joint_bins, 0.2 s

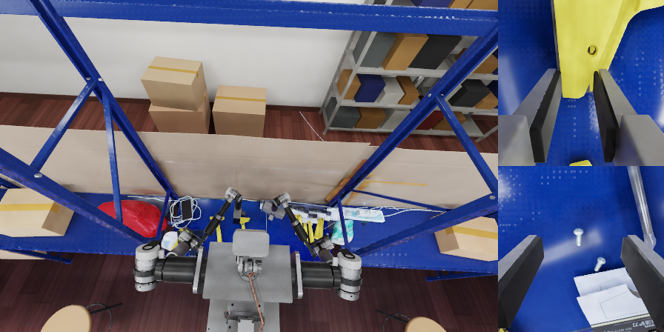R joints 125 -86 -123 -89 18 114 -122, 408 -166 41, 8 -5 -100, 41 91 -1, 42. L joints 54 100 120 75 -10 -116 -122, 384 81 31, -7 6 -100, -100 3 7, 17. Camera -87 15 1464, 53 0 -85, 4 -100 2

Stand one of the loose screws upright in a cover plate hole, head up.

128 128 128 128 128 128 128 133 126 124 134 129 120 128 123 46
